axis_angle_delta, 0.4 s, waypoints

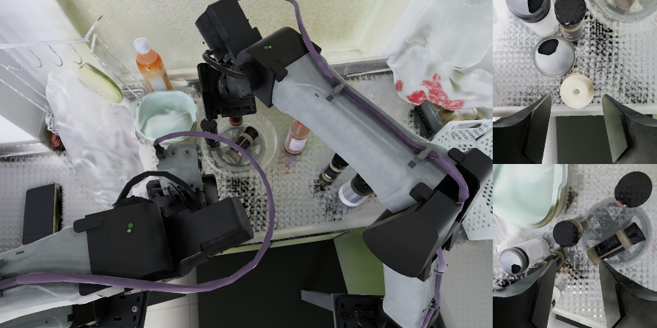R 390 51 179, 46 38 -80, 34 -91 -23, 48. L 190 94 144, 69 10 -72, 15 -99 0, 57. Camera 65 -13 618, 42 1 -91, 3 -100 0

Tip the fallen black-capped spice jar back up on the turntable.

right position: -0.9 -2.8 -2.4; rotation: 0.06 0.70 -0.71 23.8; gripper: 4.8
left rotation: 0.20 0.97 0.11 0.1; gripper: 5.8
